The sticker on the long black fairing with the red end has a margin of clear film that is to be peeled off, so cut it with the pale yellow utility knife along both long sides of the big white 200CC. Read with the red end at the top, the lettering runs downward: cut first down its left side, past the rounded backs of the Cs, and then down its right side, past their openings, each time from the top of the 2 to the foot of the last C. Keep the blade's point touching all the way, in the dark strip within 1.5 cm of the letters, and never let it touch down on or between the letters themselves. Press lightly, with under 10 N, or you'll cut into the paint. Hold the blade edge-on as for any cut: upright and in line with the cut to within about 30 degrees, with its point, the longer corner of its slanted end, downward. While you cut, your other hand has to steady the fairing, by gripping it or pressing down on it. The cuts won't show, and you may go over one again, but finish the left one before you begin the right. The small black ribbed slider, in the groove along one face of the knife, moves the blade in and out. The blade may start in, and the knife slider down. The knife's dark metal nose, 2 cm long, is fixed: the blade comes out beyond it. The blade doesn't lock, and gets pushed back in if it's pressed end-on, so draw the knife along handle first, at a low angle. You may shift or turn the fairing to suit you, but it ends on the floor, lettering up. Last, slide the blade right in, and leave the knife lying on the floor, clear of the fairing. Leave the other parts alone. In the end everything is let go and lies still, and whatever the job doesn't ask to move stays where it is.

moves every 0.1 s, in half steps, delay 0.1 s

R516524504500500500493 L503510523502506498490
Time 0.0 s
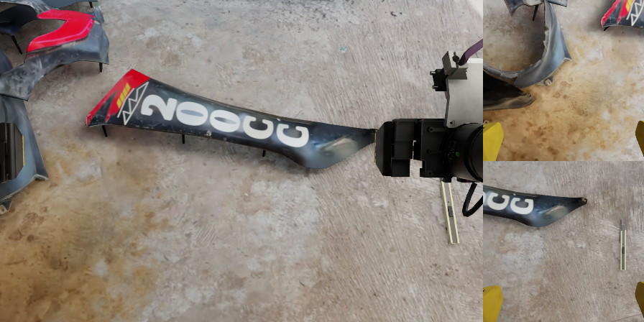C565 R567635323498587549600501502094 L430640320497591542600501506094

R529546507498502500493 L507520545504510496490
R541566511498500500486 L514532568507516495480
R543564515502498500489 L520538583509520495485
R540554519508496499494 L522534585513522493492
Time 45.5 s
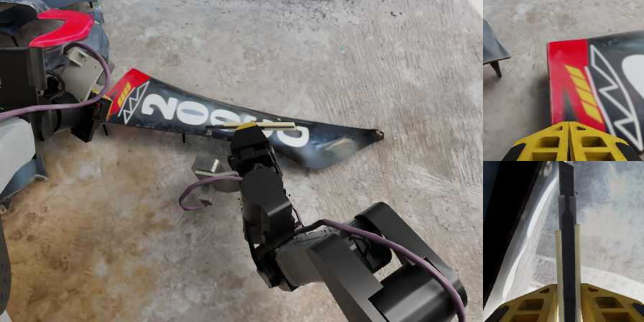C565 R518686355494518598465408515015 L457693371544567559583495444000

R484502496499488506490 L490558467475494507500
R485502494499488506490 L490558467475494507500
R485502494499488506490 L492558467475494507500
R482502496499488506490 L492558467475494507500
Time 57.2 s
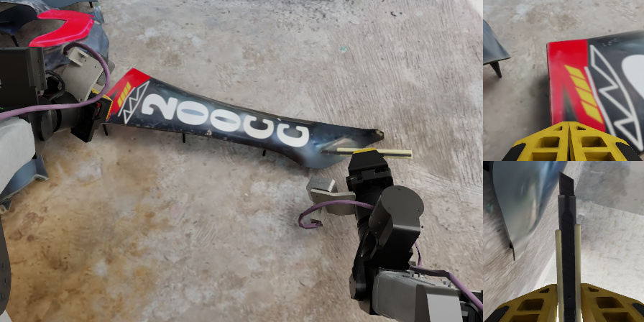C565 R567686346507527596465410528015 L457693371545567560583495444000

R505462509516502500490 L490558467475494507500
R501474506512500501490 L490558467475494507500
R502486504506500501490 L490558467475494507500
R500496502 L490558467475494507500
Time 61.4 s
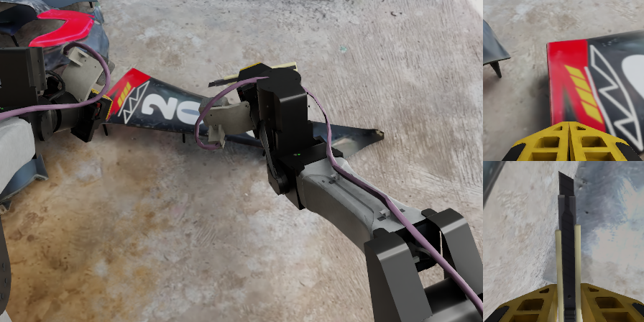C565 R516677374481544588467413537015 L457693371545567560583495444000

R415524524494498499490 L490558467475494507500
R429522518 L490558467475494507500
R434526514498498498490 L490558467475494507500
R438528513496498498490 L490558467475494507500
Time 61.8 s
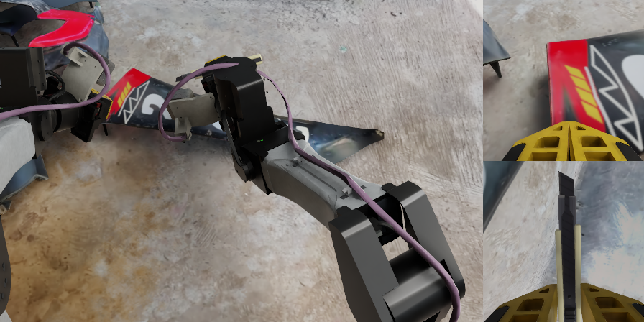C565 R503679378478546586467413537015 L457693371545567560583495444000

R452524511 L490558467475494507500
R455522509498498496490 L490558467475494507500
R461522507 L490558467475494507500
R459524509498498496490 L490558467475494507500
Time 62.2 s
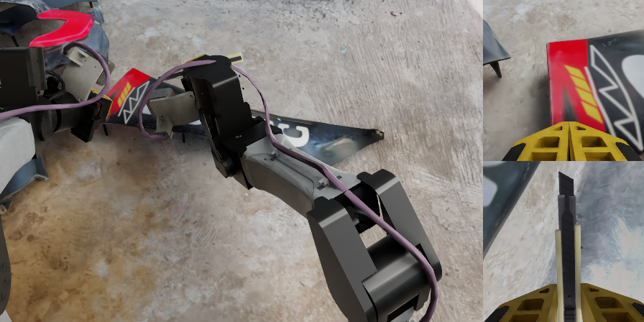C565 R495681380477546586465414537015 L457693371545567560583495444000

R469522504 L490558467475494507500
R473520503 L490558467475494507500
R475518503498498498490 L490558467475494507500
R473518505 L490558467475494507500
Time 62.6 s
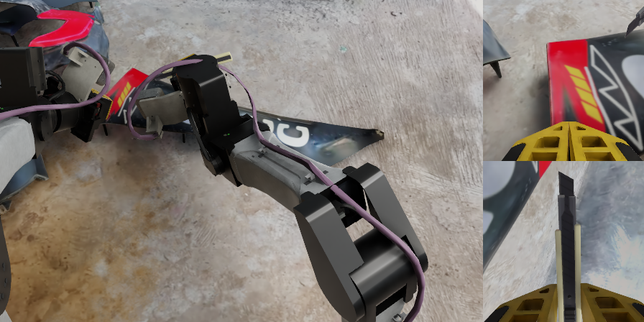C565 R492682380477546586464414537015 L457693371545567560583495444000

R471520503 L490558467475494507500
R471520503498498496490 L490558467475494507500
R471520503 L490558467475494507500
R476520501 L490558467475494507500
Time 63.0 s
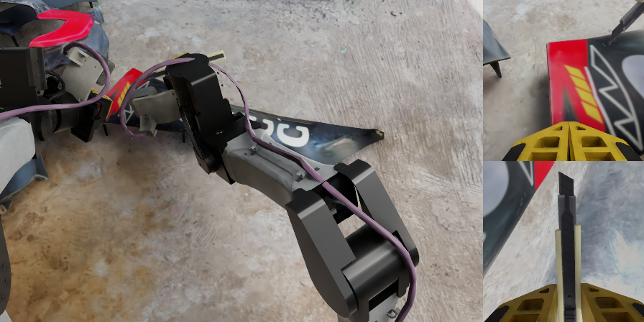C565 R488683381476546586464414536015 L457693371545567560583495444000

R484520500 L490558467475494507500
R488518499 L490558467475494507500
R490516499 L490558467475494507500
R490516499 L490558467475494507500
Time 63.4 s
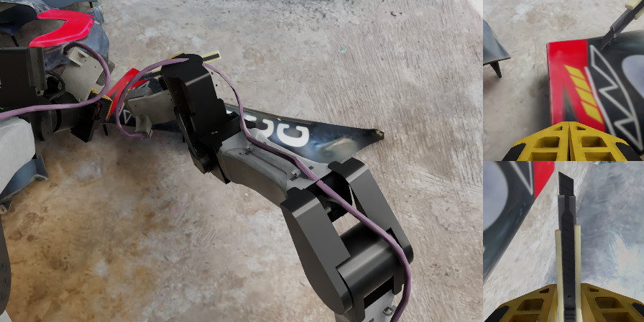C565 R488683381476546585463414536015 L457693371545567560583495444000

R490514499 L490558467475494507500
R492514499 L490558467475494507500
R496510500 L490558467475494507500
L490558469475494507500
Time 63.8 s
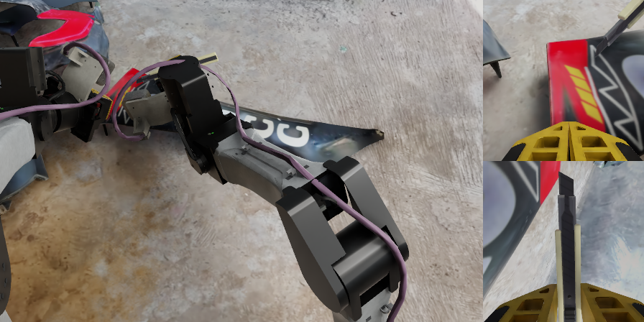C565 R486685381476547585463415537015 L457693371545567560583495444000

L490558467475494507500
L490558467475494507500
L490558469475494507500
L490558467475494507500
L490558467475494507500
R506498499 L490558467475494507500
R510496497 L490558467475494507500
R512496497 L490558467475494507500
R510496497 L490558469475494507500
R509496495 L490558467475494507500
R509496495 L490558467475494507500
R509496495 L490558469475494507500
R509496495 L490558467475494507500
R507494495 L490558467475494507500
R506490497 L490558469475494507500
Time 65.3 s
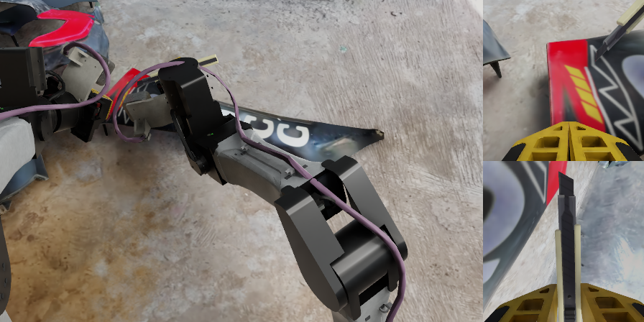C565 R487686381477548585462415537015 L457693371545567560583495444000

R504484500 L490558469475494507500
R502488500 L490558469475494507500
R502496498 L490558469475494507500
R502508498500500500490 L490558469475494507500
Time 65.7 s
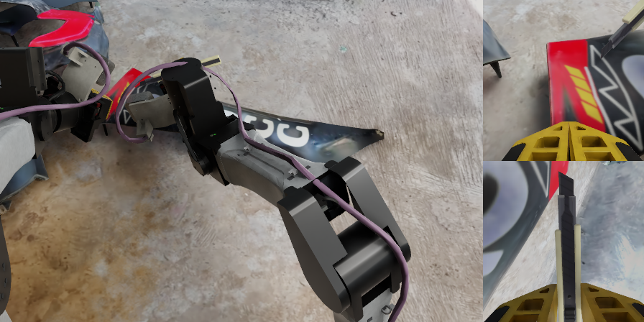C565 R488686380477548585462415537015 L457693371545567560583495444000

R502516498 L490558467475494507500
R500516500498500498490 L490558467475494507500
R502520500 L490558469475494507500
R502522500 L490560467475494507500
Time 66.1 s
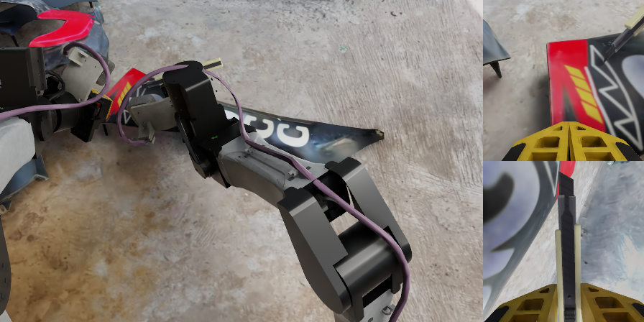C565 R489687380478548585462416538015 L457693371545567560583495444000

R504528500496502496490 L490560469475494507500
R502532500 L490558469475494507500
R502534500 L490560467475494507500
R502540498495502495490 L490558469475494507500
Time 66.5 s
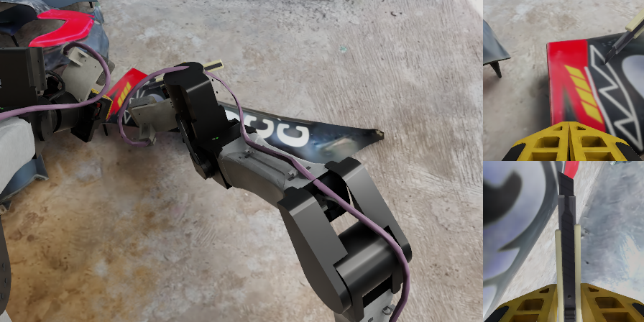C565 R489688380478549584462416538015 L457693371545567560583495444000

R504546496493502493490 L490560469475494507500
R506550497491502493490 L490560467475494507500
R509556495491502491490 L490558469475494507500
R513560493489502489490 L490558469475494507500
R515566492487502488490 L490558469475494507500
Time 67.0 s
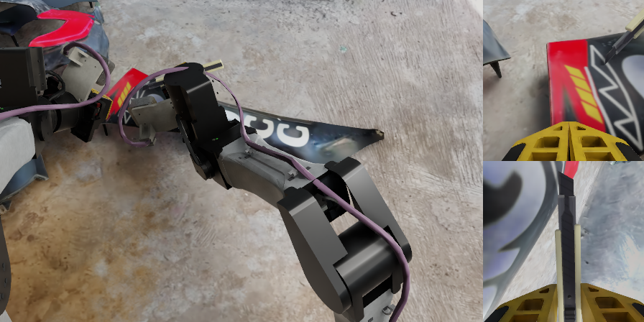C565 R489688380478548585462416538015 L457693371545567560583495444000

R517570490486502486490 L490558469475494507500
R519574490486502484490 L490558469475492507500
R523570491486504486490 L490558469475494507500
R529566489487504488490 L490560467475494507500
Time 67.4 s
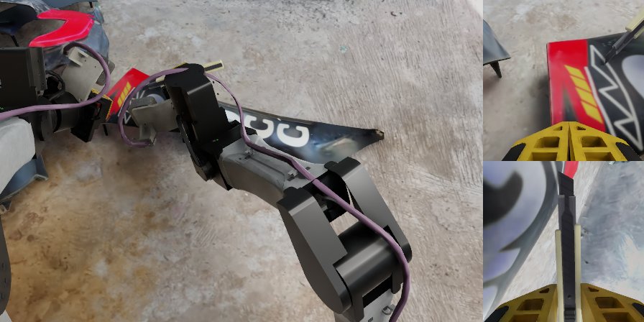C565 R489688380477548585462415538015 L457693371545567560583495444000

R533564490487504488490 L490558467475494507500
R531562490487504488490 L490558467475494507500
R534560488485504488490 L490558467475494507500
R536558484486504486490 L490558467475494507500
